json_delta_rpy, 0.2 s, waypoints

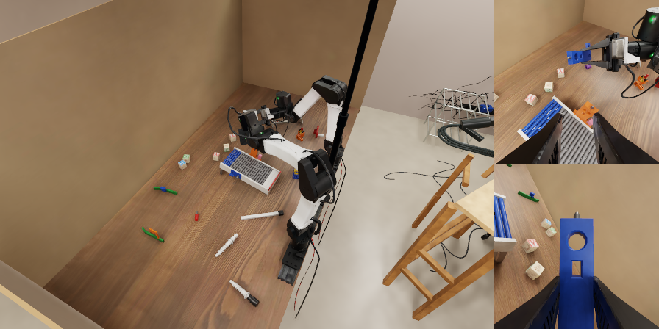R 434 -207 180, 78 62 -12, 48 -45 75, 32. L 341 -17 275, 44 -74 -50, -83 -55 8, 29. Camera -65 832 1046, 31 -62 -72, -90 -44 0

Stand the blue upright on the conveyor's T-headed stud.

{"right": {"position": {"x": -27.0, "y": 35.3, "z": 17.1}, "rotation": {"roll": -4.3, "pitch": -8.0, "yaw": 9.3}, "grip": 0.00}, "left": {"position": {"x": 0.7, "y": -7.2, "z": -4.0}, "rotation": {"roll": -0.1, "pitch": 0.7, "yaw": -0.6}}}
